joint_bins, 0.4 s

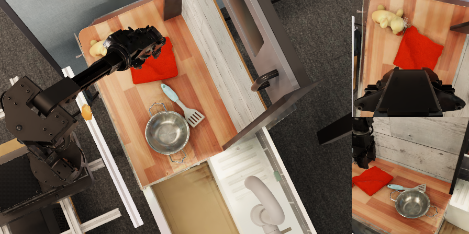R joints 24 6 34 9 49 -82, 244 126 107, -1 10 -100, 98 17 0, 32. Camera 176 -164 1150, 7 14 -99, 91 -42 0

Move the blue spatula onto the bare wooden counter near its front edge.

105 144 136 119 105 94 156
